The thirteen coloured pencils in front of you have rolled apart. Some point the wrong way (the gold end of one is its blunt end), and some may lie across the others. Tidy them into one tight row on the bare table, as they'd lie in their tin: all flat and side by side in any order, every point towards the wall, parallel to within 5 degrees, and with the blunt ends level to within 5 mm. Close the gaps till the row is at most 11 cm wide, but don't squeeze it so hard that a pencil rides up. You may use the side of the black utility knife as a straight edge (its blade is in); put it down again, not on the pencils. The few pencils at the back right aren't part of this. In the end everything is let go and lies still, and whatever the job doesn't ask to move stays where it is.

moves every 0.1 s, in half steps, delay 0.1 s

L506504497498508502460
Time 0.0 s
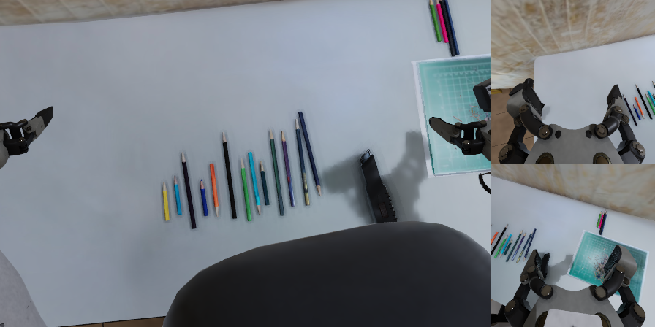C581 R583704310465558574590500543121e593693190 L411700309510557582599499489121e441695195

L515506496494514503460
L529518489485530504460
L544524487481546506460e408474492
L548532481475560511460e371454498
L553542474468574519460
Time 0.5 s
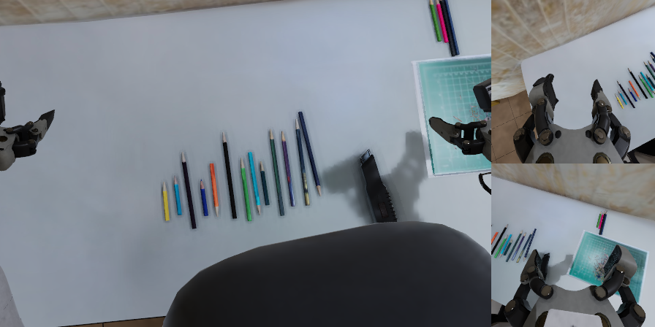C581 R583704310465558574590500543121e593693190 L419704306529565570593499463057e429691196

L555542474467580527471
L555538478471580529484e394418565
L557536480476580534495e406410570
L551540475479580540500
L553538476483580544500
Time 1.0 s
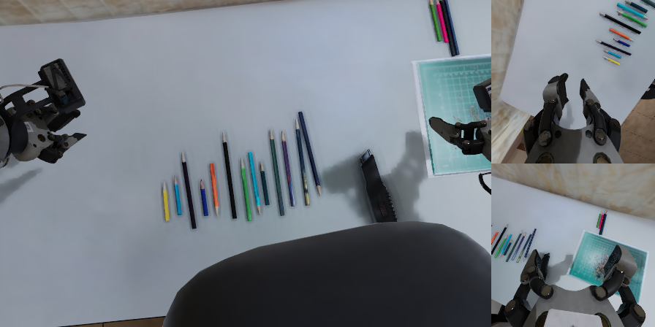C581 R583704310465558574590500543121e593693190 L433713300544586527551500414020e403675207

L547540473486584551500e435290630
L544546467487594567500e484294659
L541556456487608585500e538296685
L533562453485620599500e598288710
L527562453486632607500e669284724
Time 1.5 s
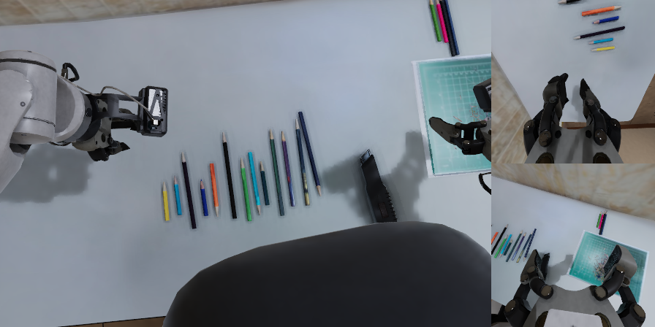C581 R583704310465558574590500543121e593693190 L453721296523597499494500400020e398646233

L511558457484638605500e742268714
L491552469485638599500e806280677
L473544485483634579500e817320619
L472534499479624560500e785382562
L489528505480606534500e705442523
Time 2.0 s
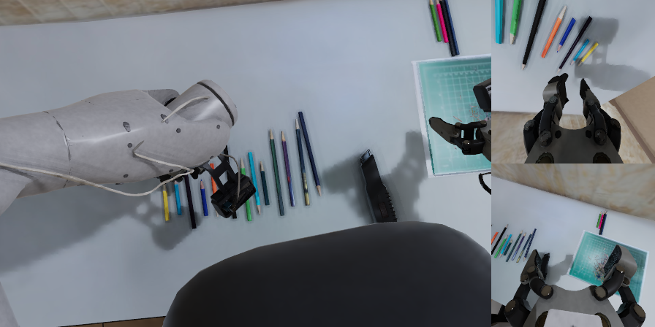C581 R583704310465558574590500543121e593693190 L470734285477597489426476437020e433618265

L523530494479590512500e640478505
L544534485487562487500e563492499
L555534480498534468500
L546530481504512462500
L544528481504502460500
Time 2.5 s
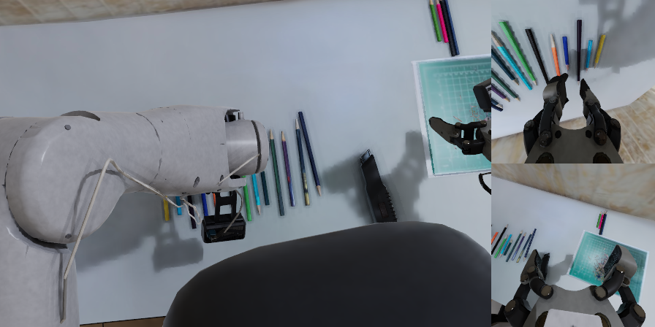C581 R583704310465558574590500543121e593693190 L479742283481598497403480487020e455612268

L532520481503500470500
L517512488502500480500
L511504493501500490500
hold
hold
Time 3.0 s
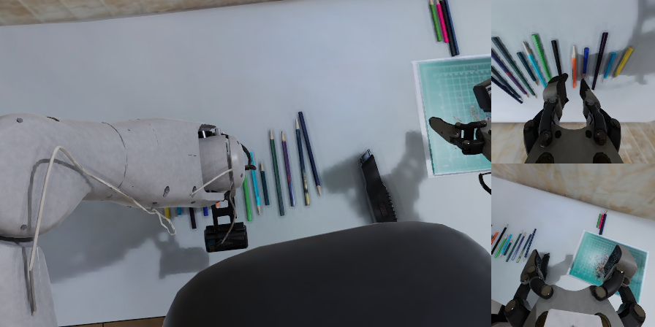C581 R583704310465558574590500543121e593693190 L485746281500600500401500488020e447614268

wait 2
L500514498
L498526498
L498530500
L498528500
L498520502
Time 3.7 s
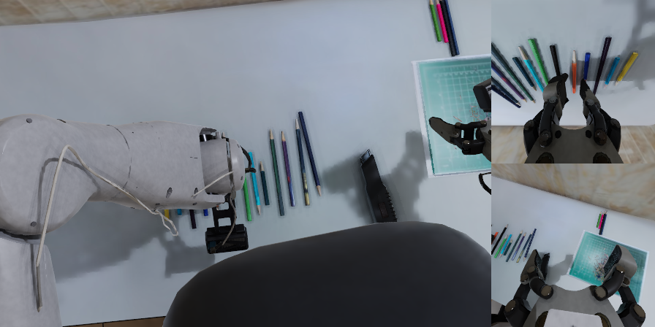C581 R583704310465558574590500543121e593693190 L485750280500600500401500487020e447618268

L498514500
L500508502
L500506502
L500504502500500500480
L498502502500500500480
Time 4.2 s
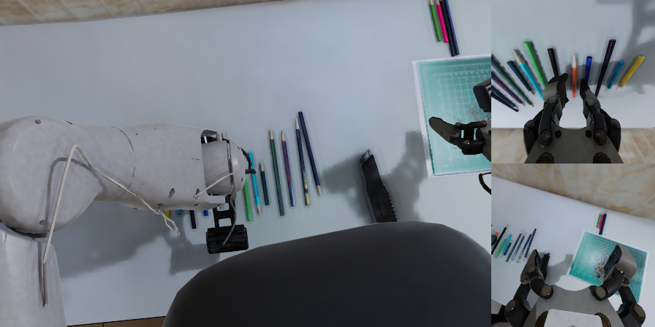C581 R583704310465558574590500543121e593693190 L485753280500600500401500487016e448620268

L498500502500500500490
hold
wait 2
L500484500
L500468500
L500464502500490500496
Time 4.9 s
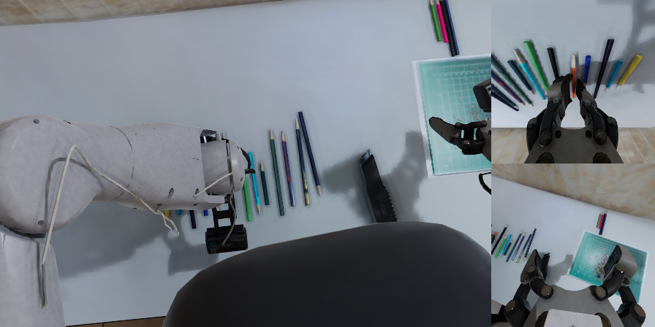C581 R583704310465558574590500543121e593693190 L485751280500600500401500487006e447619268

L502468500500478500496
L502480500500450498496
L504488498500428498496
L503496494500410500495
L505498490498400498495e443548490
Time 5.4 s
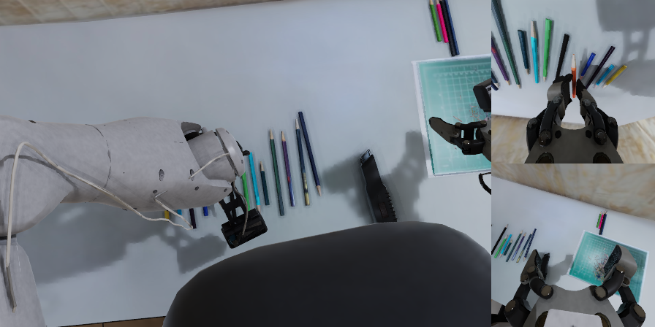C581 R583704310465558574590500543121e593693190 L485745280500600500415500447006e440618267

L505500490498396498496e443550488
L505502490498394498496
L505500490498396498496
L501500490498396500496
L503500490498396500495e456558477
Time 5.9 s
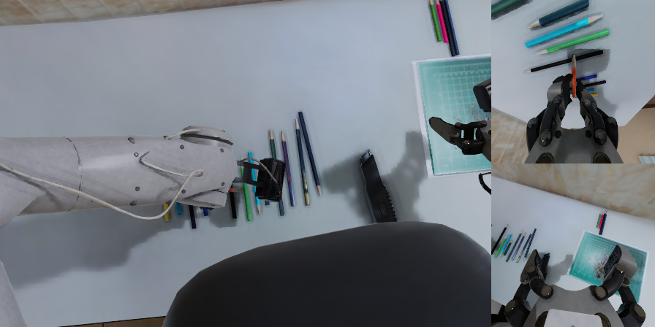C581 R583704310465558574590500543121e593693190 L485745280500600501497501400006e429628264

L505500490498398498495e455566473
L507502487496396496495
L506502487496396498495
L505500489498394498496
L507500491498396498496e471576457
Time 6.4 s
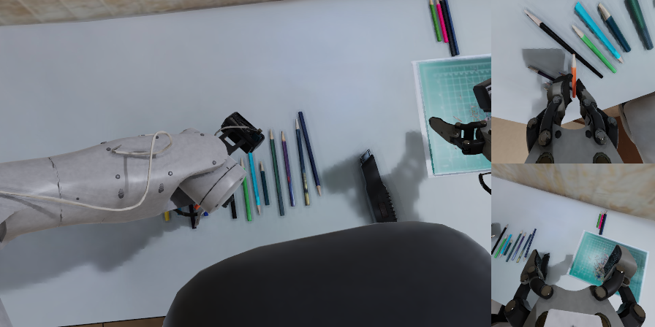C581 R583704310465558574590500543121e593693190 L485745279499600501581502442006e420641259

L507502489498408496496e480560464
L509506487498418496496
L503514494500446500496
L489522505501454506496e536442540
L479530508501466508495e531464528
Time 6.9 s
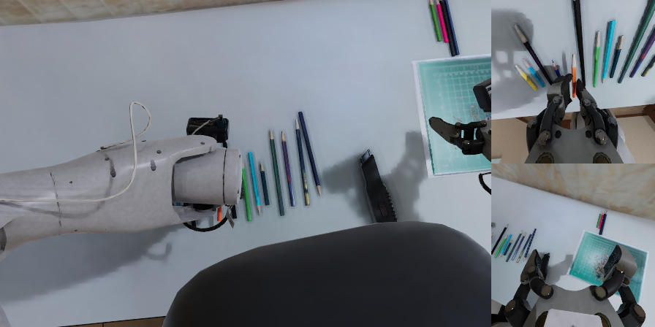C581 R583704310465558574590500543121e593693190 L488747276503600499600497501006e419644257

L483530508501484506495e526482517
L491520505
L498512502
L500508502
L502506500e523474515
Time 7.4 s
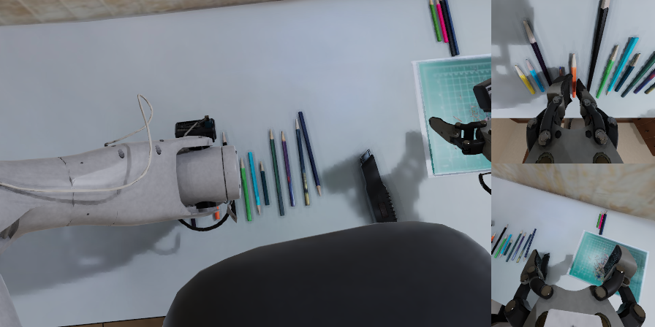C581 R583704310465558574590500543121e593693190 L485752277500600500599500513006e424640261

L502504500500500500514e526466519
L495500506502502502508
L495500506502500502505
Le506490505
Le506490505
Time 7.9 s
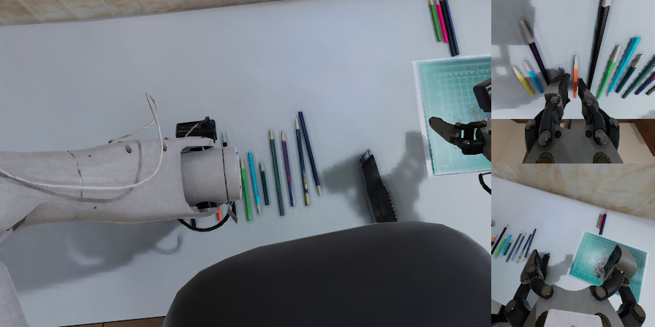C581 R583704310465558574590500543121e593693190 L486753277499600500599501513014e427636263

hold
hold
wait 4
L500484500
L500468500
L517466506
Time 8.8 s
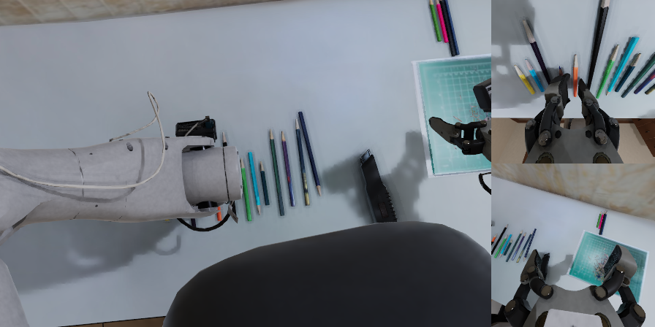C581 R583704310465558574590500543121e593693190 L485751277499600500599501513014e429635264

L535474512e536468516
L570484522500498498500e568480524
L587490536502496500500
L577496529
L557500514
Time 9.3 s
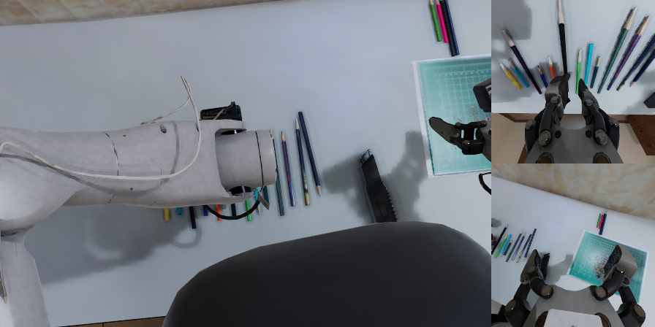C581 R583704310465558574590500543121e593693190 L497746281499600500599501515014e438631267

L524502503e536490506
L510500499e522484504
L496500504
hold
hold
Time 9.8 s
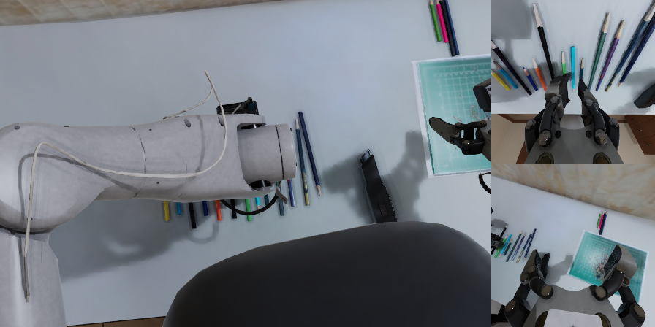C581 R583704310465558574590500543121e593693190 L504746283500600500599500515014e445631268

hold
L498512500
L498524498
L498530496
L500528496e532496504
L500520498e536486504
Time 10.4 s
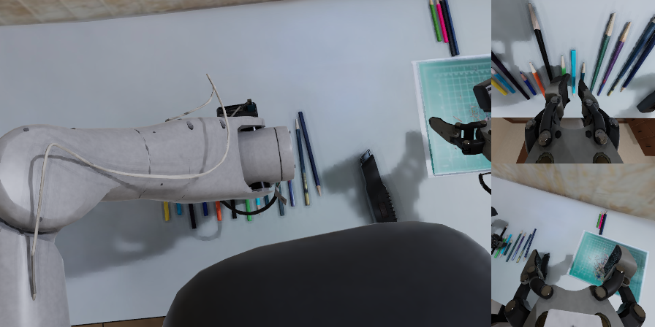C581 R583704310465558574590500543121e593693190 L504750283500600500599500515014e447633268

L496512504
L496506504
L500504500
L500502498500498500487e520486502
L500502498500498500487e522482502
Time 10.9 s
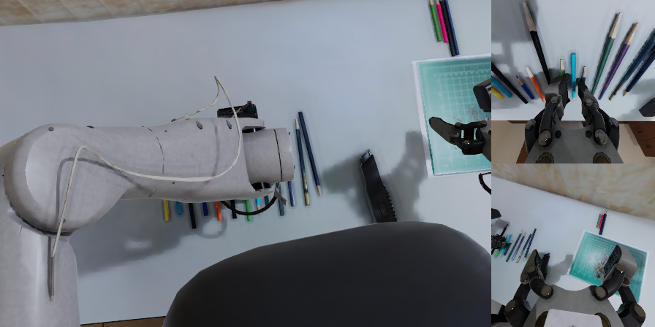C581 R583704310465558574590500543121e593693190 L504753283500600500599500516010e451631268

L496500502502502502495
L498500500500502502495
L500500498500500500495
hold
hold
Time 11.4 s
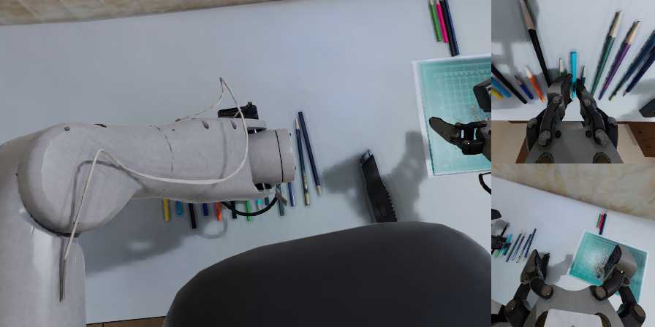C581 R583704310465558574590500543121e593693190 L504753283500600501599500516006e454629269

hold
hold
L500484498
L500466500
L502462504500512500495
L502468504500524500495
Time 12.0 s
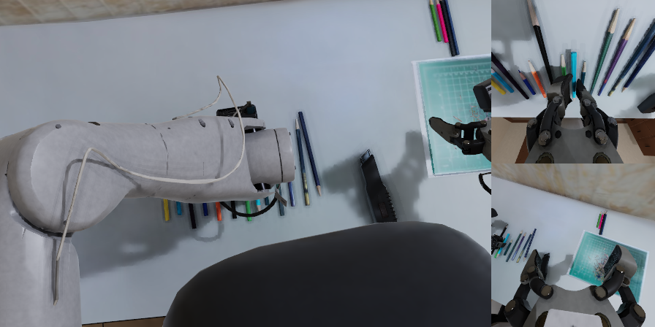C581 R583704310465558574590500543121e593693190 L504749283500600500599500515006e453626269

L500480500500550500495
L498490498500572500495
L492496499502592504495
L492498501504604504495
L490498501502606504496e516490498
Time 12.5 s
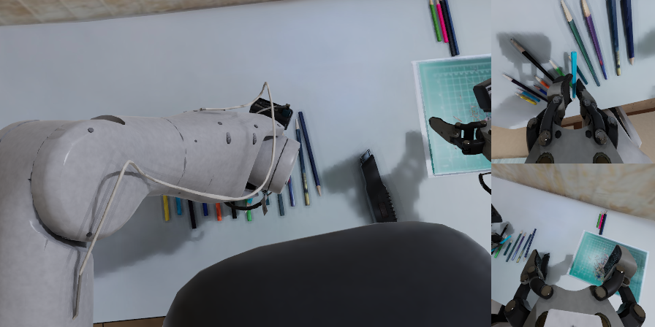C581 R583704310465558574590500543121e593693190 L505745283502600500589499455006e460617268

L490498501502606504496e498500500
L498500500500604500495
L498500500500604500495
L494500503502606502495e498502500
L493500505504606502496e481512504
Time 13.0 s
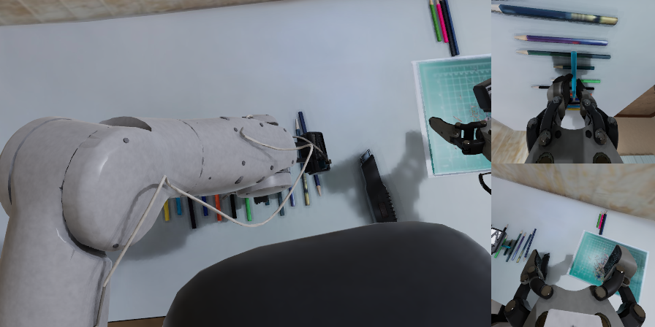C581 R583704310465558574590500543121e593693190 L504745282501600500510500401006e466614267

L502500500500604500495
L504500496500604500496
L498500500502606500496e481510504
L494500501502606502496e465518508
L502504498498596498496
